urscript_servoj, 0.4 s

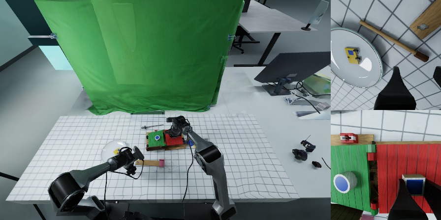R joints 27 123 -99 -4 54 19, 423 -81 72, 16 9 -98, 14 -99 -6, 30. L joints -37 87 -43 22 53 0, 220 203 56, 14 24 -96, -76 -60 -26, 59. Camera -58 -43 899, 65 2 -76, 2 -100 -1
servoj([0.4746, 2.1514, -1.7352, -0.0700, 0.9476, 0.3392]) # right
rq_move(178) # right
servoj([-0.6449, 1.5203, -0.7429, 0.3916, 0.9186, -0.0054]) # left
rq_move(102) # left

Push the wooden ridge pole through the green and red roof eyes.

rq_move(255) # right
servoj([-0.7481, 1.4884, -0.6729, 0.5042, 0.9033, 0.1611]) # left
rq_move(101) # left
